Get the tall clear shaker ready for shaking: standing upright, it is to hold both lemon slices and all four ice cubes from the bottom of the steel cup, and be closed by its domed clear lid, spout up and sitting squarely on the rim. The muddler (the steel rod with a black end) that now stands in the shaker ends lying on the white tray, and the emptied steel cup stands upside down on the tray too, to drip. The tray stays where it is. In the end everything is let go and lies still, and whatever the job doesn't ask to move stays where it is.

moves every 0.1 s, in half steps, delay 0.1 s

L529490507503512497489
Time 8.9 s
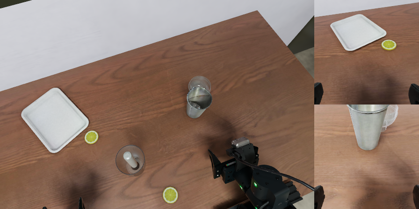C566 R550661284470549582594500535091 L435656244475537590597509524091

L557480514508524497489
L561476515510526495495
L561466515513524494489
L566456517516526491490
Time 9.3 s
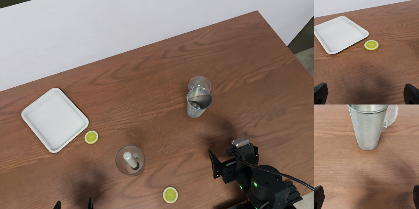C566 R550661284470549582594500535091 L444656246489536592599507509078

L549460513516518493495
L549462513514518492489
L558458516514522492489
L547466512511518494495
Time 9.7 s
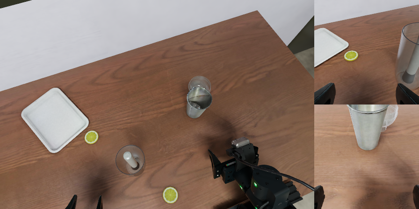C566 R550661284470549582594500535091 L455651249504530595600504494062

L545470511509516493495
L545462511512516492495
L549468513509520493500
L531476508507512494500
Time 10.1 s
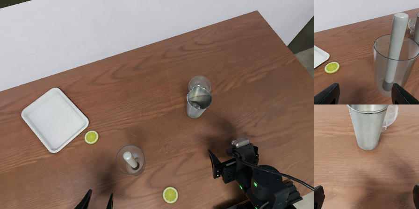C566 R550661284470549582594500535091 L463648251517525595598502482055

L528476506507512494500
L529474507509512495500
L530476505507512494500
L531482503504512495500
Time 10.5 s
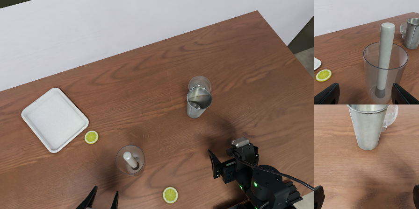C566 R550661284470549582594500535091 L467646252522522595597501477055

L526482504504512495500
L524480505506510496500
L525478503507510494500
L525480501507512494500
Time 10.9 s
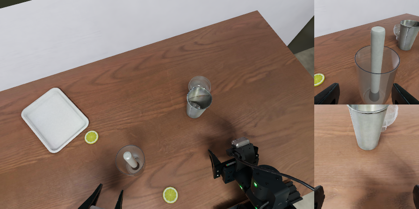C566 R550661284470549582594500535091 L470645253526520594596501473055

L519484501504510495500
L515488500501508496500
L513488499501506496500
L511486500503506497500
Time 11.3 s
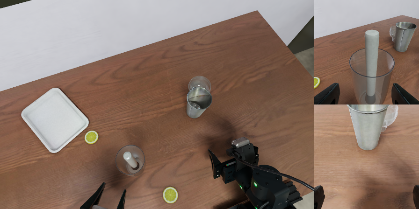C566 R550661284470549582594500535091 L472644254529520594596500471055

L511484500503506497500
L509484499503504497500
L507484498503504497500
L504484500
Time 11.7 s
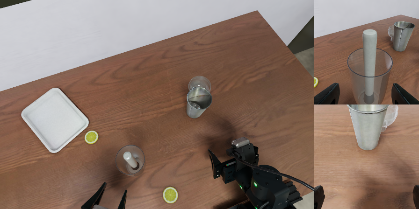C566 R550661284470549582594500535091 L473644254530520593595500469055

L504484500
L502486501
L500488500
L500492500
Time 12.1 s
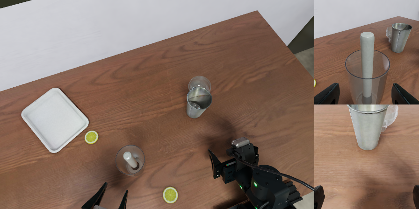C566 R550661284470549582594500535091 L473643253531519593595499468055

L500496500
hold
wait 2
L507484526504500500500
L514472553507500498500
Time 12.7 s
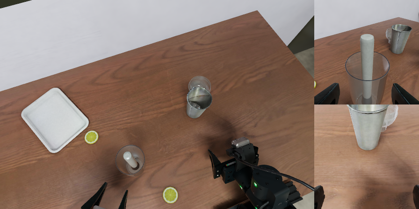C566 R550661284470549582594500535091 L473642254532517593595499468055

L514486553
L514512551493502502500
L514516551495502502500
L513518544493502502500
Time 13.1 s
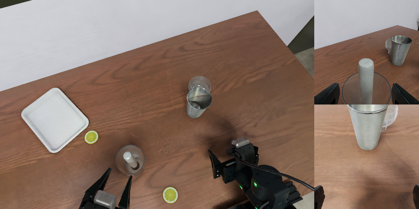C566 R550661284470549582594500535091 L477637263533513594594499467055

L512522535493502502500
L511516528
L511512526
L505514519495500502500
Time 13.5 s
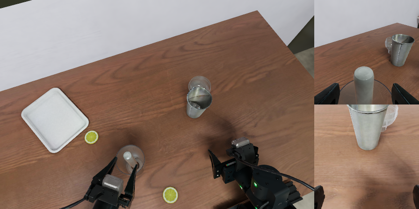C566 R550661284470549582594500535091 L479640270534516593594499466055

L503514514
L503512514
L504516512495500502500
L504518512
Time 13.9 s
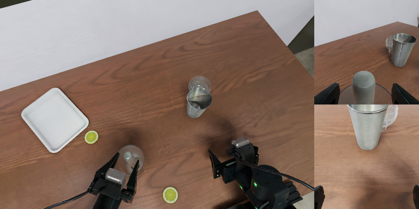C566 R550661284470549582594500535091 L480642273534517593594499466055

L503512510
L502512507
L502510505
L501508503497500501491
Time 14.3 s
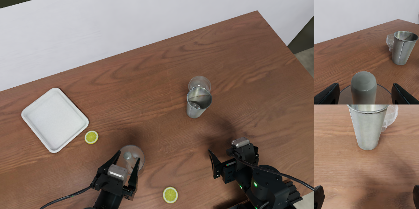C566 R550661284470549582594500535091 L481643274533519592594499466055

L501508503497500501491
L500506500497500501482
L500508500497500501482
L500508500497500501482
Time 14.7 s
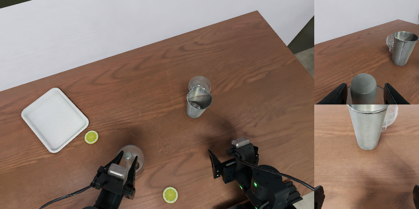C566 R550661284470549582594500535091 L481643275534518592594499466035

L500508500497500501482
L500508500497500501483
L500508500497500501485
L500508500497500501491
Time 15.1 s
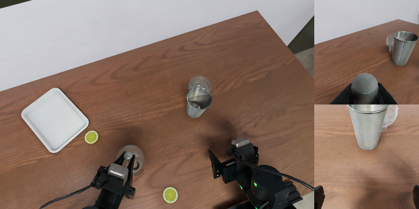C566 R550661284470549582594500535091 L481643275534519592594499466023

L501508498499500502491
L499508497497500501491
L499508497
L499506497
L499506497
L499506497
L499506497
L499506497
L499506497
L499506497
L499506497
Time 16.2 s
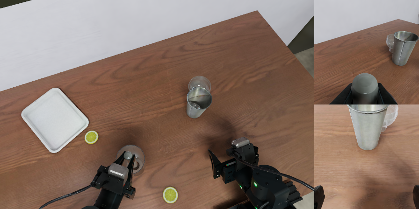C566 R550661284470549582594500535091 L481643275534519592594499466023

L500506500
L500506500
L500506500
L498484495507500498490
L497464490512500496490
L496450488517500494490
L497434486524500492490
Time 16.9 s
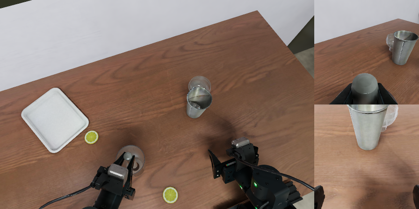C566 R550661284470549582594500535091 L481642274534518592594499466023

L492422482529498492490
L486414475532498491490
L483400466537498489490
L479398460537498489490
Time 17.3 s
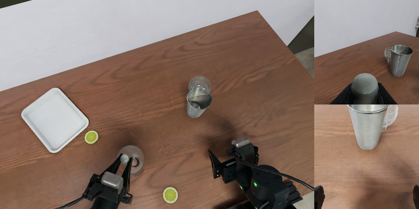C566 R550661284470549582594500535091 L480632271534506594594499466023

L479400455537498489490
L480402453537498489490
L481404450537498489490
L481406450537498489490
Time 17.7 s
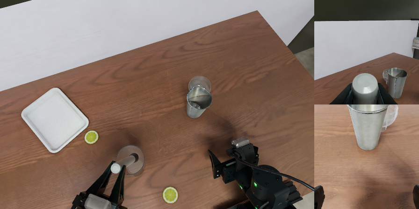C566 R550661284470549582594500535091 L478618264534487593594501466023

L478408451537498489490
L478408453537498489490
L483432466527498491490
L489450479520498493490
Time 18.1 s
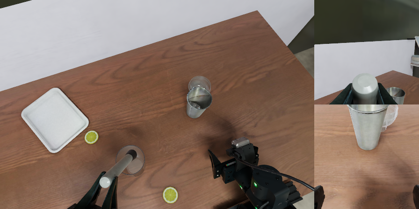C566 R550661284470549582594500535091 L476606257533472590594501466023

L492464488513498494490
L491466490512498496490
L489468489512498496490
L491468490512498496490
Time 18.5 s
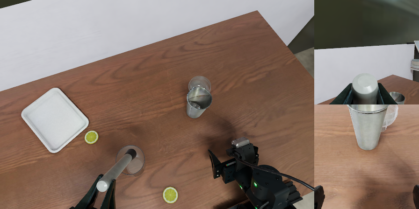C566 R550661284470549582594500535091 L476604256533469589594502466023

L493470491510498495490
L494478493508498497490
L496482494505498498490
L495486496
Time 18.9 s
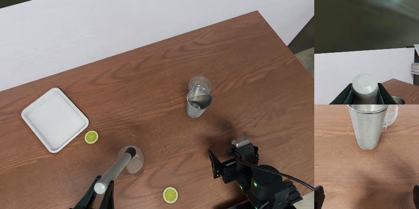C566 R550661284470549582594500535091 L475602255533466588594502466023

L496488499
L498492499
L498492499
L500496500
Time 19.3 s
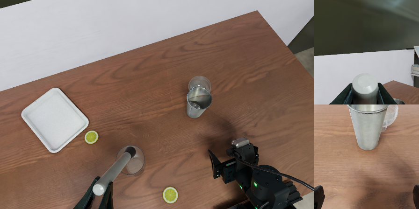C566 R550661284470549582594500535091 L475601255532464588594502466023

hold
hold
hold
hold
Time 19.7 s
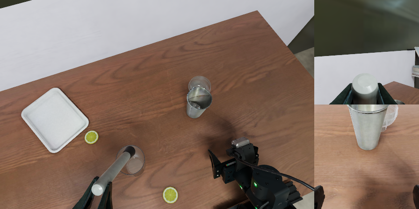C566 R550661284470549582594500535091 L475600255532464588594502467023

hold
R495518502496500499500 L479504522497500501490
R490536503491500494500 L457506543494500500490
R489546502490500494500 L457510550491506501490
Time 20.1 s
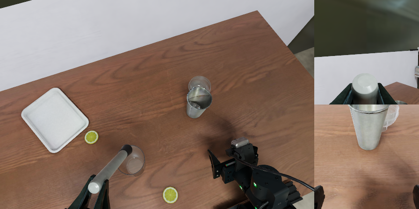C566 R549662284469549581593500536091 L471600257528464589596501471023

R494532509493508495500 L464506542494514500490
R500512517503512499500 L465496536498520499490
R502504516504514500500 L475494527498520499490
R505506515504514500500 L471502530492518499490
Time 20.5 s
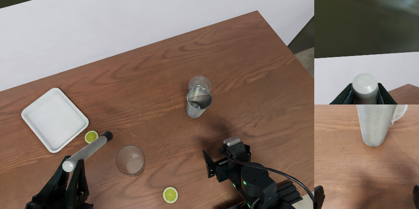C566 R547665285469551580593499536091 L459599266524464590597500474023

R503504519504514500500 L464508531488514497490
R505504515502512501500 L474502522492512499490
R503508514502512501500 L473514520483506495490
R500506517504512501500 L464526520472500494490
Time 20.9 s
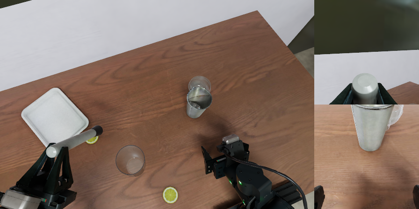C566 R546665288472549583595499532091 L451599271525469592596497473023

R497506518504514500500 L447536526465492491490
R499508519503516499500 L442540529463490490490
R501506520504516500500 L443544531463488490490
R503506520504516501500 L444546534464488492490
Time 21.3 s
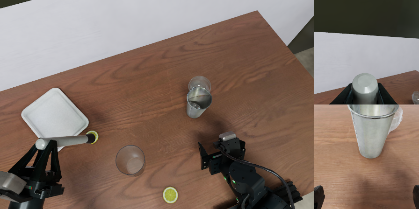C566 R544664291475545585596499529091 L441606276517488598597485482023

R506508513502512501500 L463530522477492498490
R505508510503512499500 L461532523477490498490
R499506513504512500500 L454538529473488498490
R500506511503510499500 L457534526477488498490
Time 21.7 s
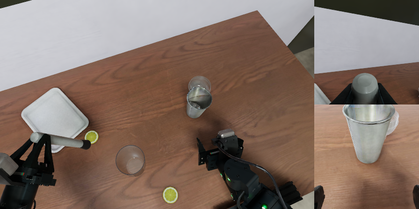C566 R543664294478543588597500524091 L435612281511505599597477490023

R505512510501512498500 L452538529475486499490
R501506513504512501500 L446542533471484497490
R502508511502510501500 L452536530477486499490
R503510510500510500500 L449542532475486499490
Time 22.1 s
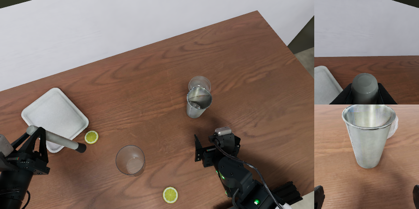C566 R541665296481542589598500521091 L427619286504521598596472502023

R499508513504510501500 L446548533471484497490
R500506511504510501500 L452542530475486499490
R501510509503510499500 L449546532473486498490
R500508511503510499500 L446548535471486497490
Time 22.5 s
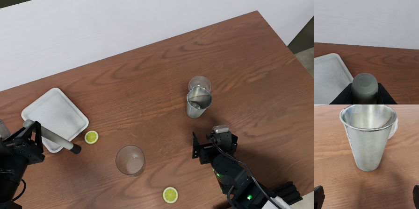C566 R540666298484540590598500518091 L420626291498536593594470514023

R501506509503510499500 L449542532475486497490
R502504511502510501500 L447548531474486496490
R499498514506512502500 L446552533470484495490
R497496514506510502500 L450546530474486496490
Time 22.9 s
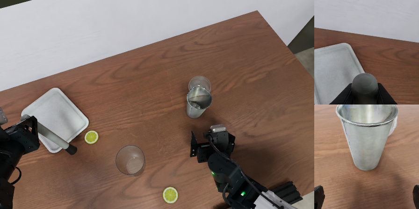C566 R540668299487541590599498515091 L412632297493550586592470525023

R496496516506510502500 L449550532472486495490
R493490519507510505500 L446554535468484494490
R491490518507510503500 L449548532474486496490
R488486521509510506500 L447554531472484494490
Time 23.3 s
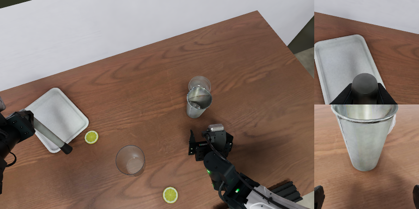C566 R540670301490541591599497512091 L405639304489564576589472537023

R486482525509510506500 L445556530469484492490
R487482523509510506500 L450548530473484492490
R484480524509510506500 L449552527472482494490
R484482524509510506500 L451550526473482492490
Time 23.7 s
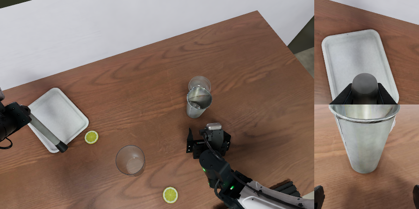C566 R539671302493540591600497509091 L397646309486576563585476547023

R486480525510510506500 L450548528475484492490
R488482519509508506500 L466542517481488495490
R490484515509506506500 L470538510484488496490
R489482517508506507500 L474534507485490494490
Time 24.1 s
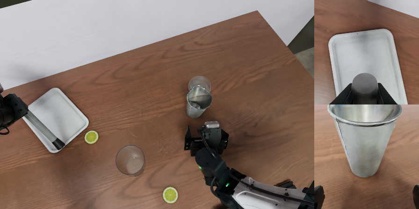C566 R538672304496538592600497506091 L391651314485584553581480555023

R489484517507506505500 L473534509485490494490
R487482516507506505500 L476538506485490494490
R487480516509506506500 L480536503487492495490
R488480515508506507500 L482534502488492493490
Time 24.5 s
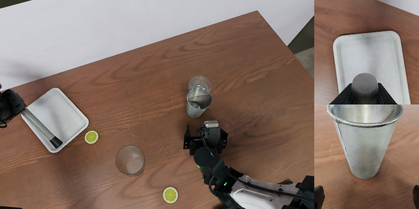C566 R537672305497538593600497505091 L388653316484587547579483559023

R490482515506506507500 L482532502488492493490
R488482515506506507500 L481534503490492494490
R490484515507504505500 L484536502489494496490
R491486512505504504500 L491532496491494494490
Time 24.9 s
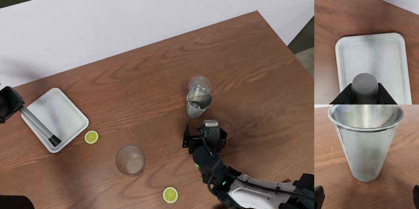C566 R537671306497537593600498503091 L386654318484589543577484561023

R491484512505504504500 L494528493493496495490
R492484510505504504500 L497526492493496495490
R492484510505504504500 L497526492493496495490
R495490507 L497526492493496495490
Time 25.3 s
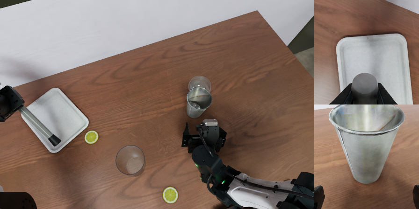C566 R536670306498536593600499503091 L385655318484589542577485562023

R498494506 L497526492495498496490
R499498502 L498518495
L500510496
L503508497
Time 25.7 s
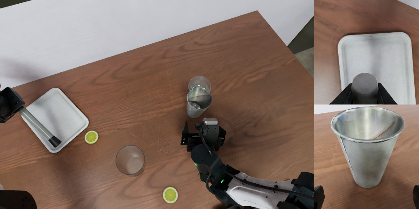C566 R536669307498534594600500502091 L384657318485590540576485563023

L503508497
L503504499
hold
hold
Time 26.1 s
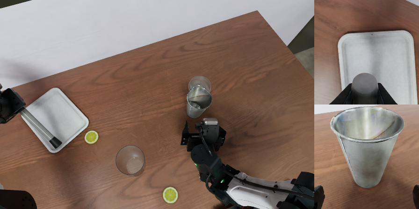C566 R536669307499534594600500501091 L384659317485591539576485564023

hold
L502496501
L502496501
L502494501
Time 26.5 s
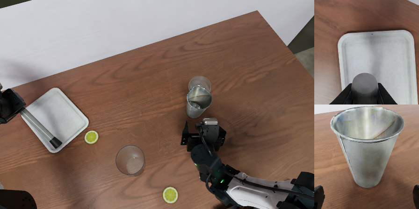C566 R536669307499535594600500501091 L384659317485591539576485564023

L500494500
L502492501
L500492500
L503508499498500499509
L503522497496500499500
L507524503
